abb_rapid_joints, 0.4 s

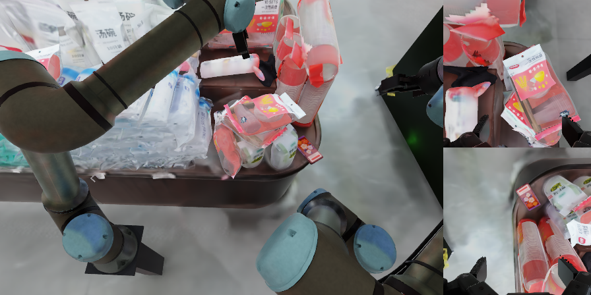R joints 45 -127 111 -95 -71 -40, 371 -440 538, 47 1 -88, 1 100 1, 87. L joints 46 -73 63 -95 -104 -138, 532 -30 538, 1 -34 -94, -100 -4 1, 88. Camera -120 27 1046, 50 1 -86, 4 -100 1
T_ROB_R: MoveAbsJ [45.1,-127.3,110.9,-94.7,-70.8,-39.8], vmax, fine, tool0;
T_ROB_R: g_MoveTo 87.2;
T_ROB_L: MoveAbsJ [46.1,-73.1,63.1,-95.1,-103.6,-137.7], vmax, fine, tool0;
T_ROB_L: g_MoveTo 87.6;

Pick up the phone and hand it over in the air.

T_ROB_L: MoveAbsJ [41.6,-83.9,70.8,-101.6,-109.2,-143.1], vmax, fine, tool0;
T_ROB_L: g_MoveTo 87.3;
